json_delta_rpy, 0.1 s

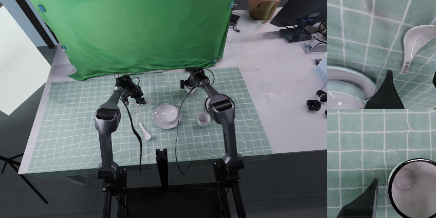R 528 -173 62, 36 0 -93, 1 -100 0, 98. L 454 143 56, 9 -35 -93, 96 26 -1, 61. Camera -194 25 1022, 51 -1 -86, -6 -100 -2

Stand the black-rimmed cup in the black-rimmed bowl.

{"right": {"grip": 1.00}, "left": {"grip": 0.63}}
